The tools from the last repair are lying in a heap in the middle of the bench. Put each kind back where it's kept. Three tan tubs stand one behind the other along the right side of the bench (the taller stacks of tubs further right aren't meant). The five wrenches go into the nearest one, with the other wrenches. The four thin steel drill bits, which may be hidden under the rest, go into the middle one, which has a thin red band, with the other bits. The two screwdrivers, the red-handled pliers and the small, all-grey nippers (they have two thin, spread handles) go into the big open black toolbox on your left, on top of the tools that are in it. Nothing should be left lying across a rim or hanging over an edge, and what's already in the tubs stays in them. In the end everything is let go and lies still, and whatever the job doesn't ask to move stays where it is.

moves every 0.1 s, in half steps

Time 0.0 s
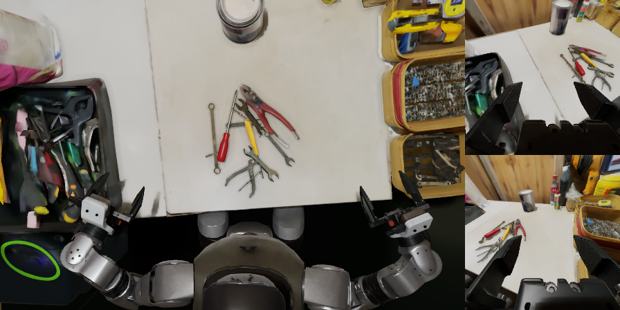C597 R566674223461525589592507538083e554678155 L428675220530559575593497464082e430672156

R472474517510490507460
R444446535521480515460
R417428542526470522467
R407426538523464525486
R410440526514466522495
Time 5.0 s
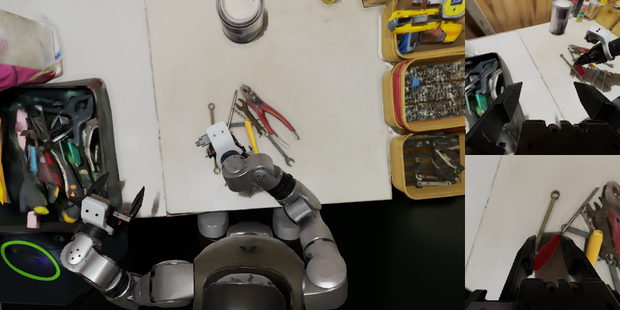C597 R476710243468585541589512544037e527681206 L428675220530559575593497464082e430672156

R489490503
R492488503
R490488504506496500500
R492488503
R494492500
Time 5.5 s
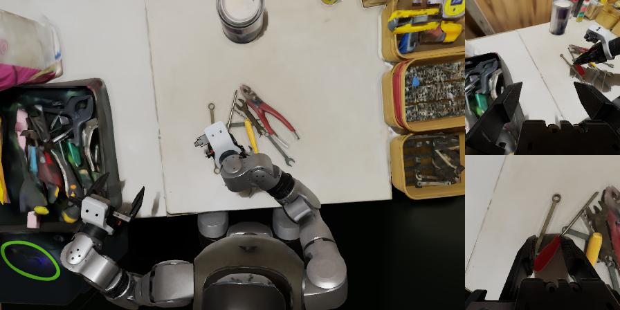C597 R475710243467584542589512545037e526681206 L428675220530559575593497464082e430672156

R496496499
R496498499
hold
hold
hold
R494508503496508507488
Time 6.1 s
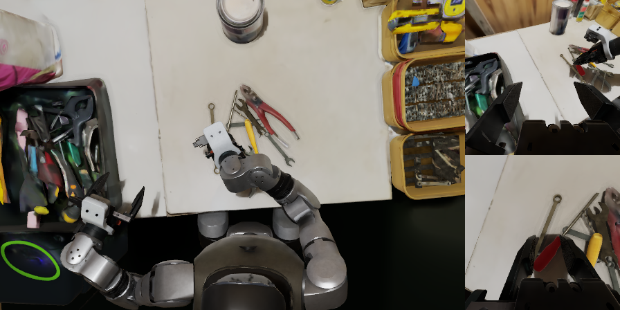C597 R475709243467584543588511545037e526680206 L428675220530559575593497464082e430672156

R487518504494514514488
R483526506492520520493
R482528507492520517500
R486530511494514511500
R492530511497508506500
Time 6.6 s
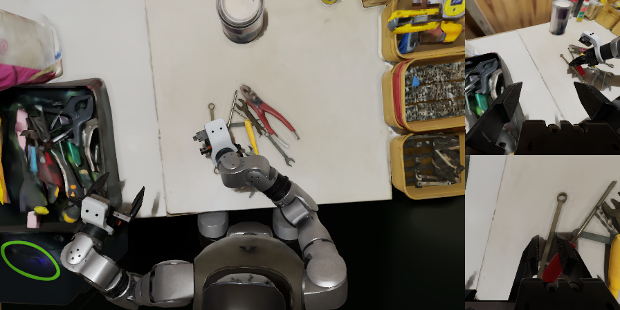C597 R471714245462582543591524535025e525682204 L428675220530559575593497464082e430672156

R499526510
R502522510
R502520510
R502516510
R503516508
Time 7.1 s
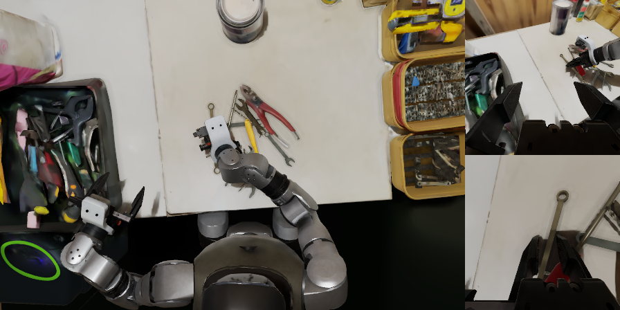C597 R470718246461582543591525534025e525681205 L428675220530559575593497464082e430672156

R503518506
R504522504
R507524501
R510524498497500494500
R514524494496500493500
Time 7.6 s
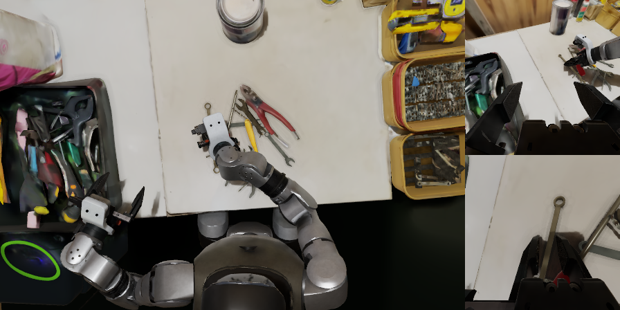C597 R468717249460580545590526535025e525681206 L428675220530559575593497464082e430672156

R515522493496500493500
R514522491494500494500
R515522493494502494500
R515524493493502493500
R515522493494500494500
R515522493494500494500
R515522493494502494500
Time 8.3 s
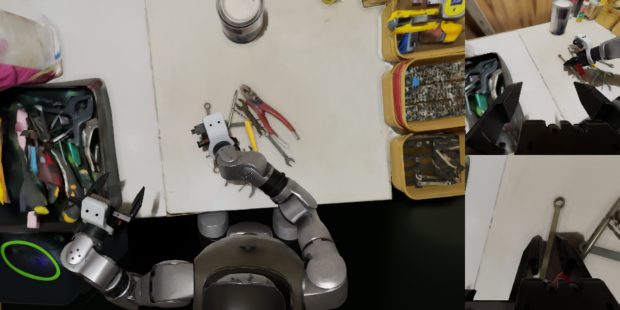C597 R468717249459580545590526535025e524681206 L428675220530559575593497464082e430672156

R517524491494502492500
R517524491494502492500
R515522490496500493475
R514522491494500494475
R511520489493500496488
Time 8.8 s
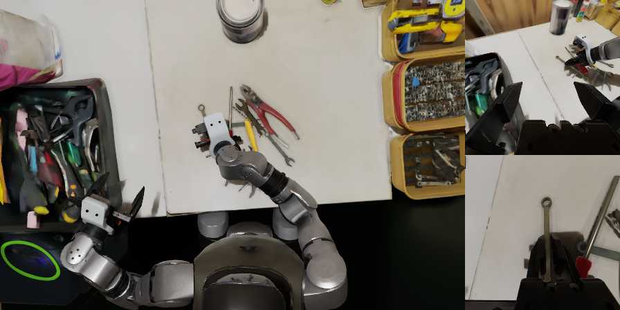C597 R469718249461580545591525534008e525681206 L428675220530559575593497464082e430672156

R511520491494500494493
R511518491494500494493
R511518491496500496493
R508514491496500496493
R506510491496500496493
R506498491494500494493
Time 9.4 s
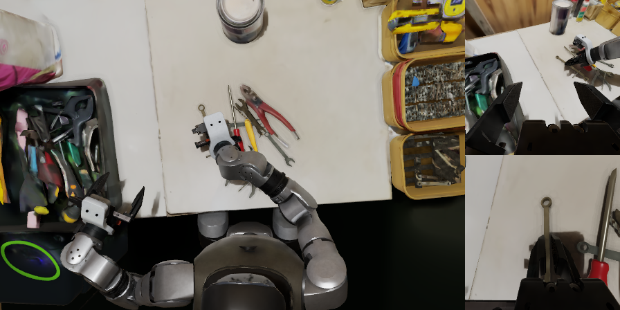C597 R469718249461580545591525534008e524680206 L428675220530559575593497464082e430672156

R504484490496500496493
R504454493
R499424499
R492404500
R490398499500498506492
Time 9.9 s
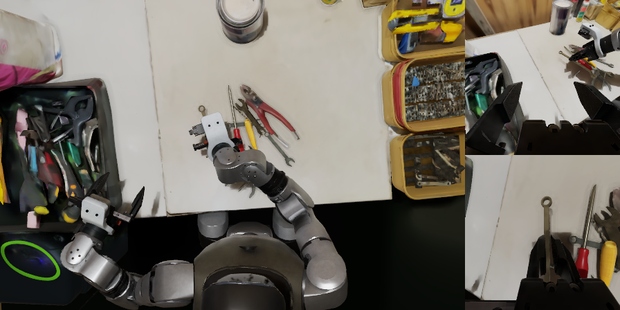C597 R470707248465583544592521533008e522679207 L428675220530559575593497464082e430672156

R493432499
R496464499
R497488500
R494488500
R494490500
